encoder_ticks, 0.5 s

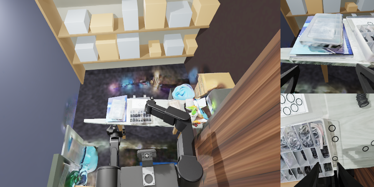R joints -68 11 86 -64 -92 -66 66, 534 -81 71, 1 -1 -100, -24 -97 1, 30. L joints -5 -5 0 104 4 0 -32, 440 216 60, 92 -2 -39, -3 -100 -1, 99. Camera -86 23 1335, 55 -2 -83, -8 -100 -3
1269,2174,3031,1316,996,1298,2794,30,1989,1996,2049,3232,2092,2046,1686,99

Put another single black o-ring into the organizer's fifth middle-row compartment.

1346,2297,2977,1246,988,1285,2735,31,1989,1996,2049,3232,2092,2046,1686,99
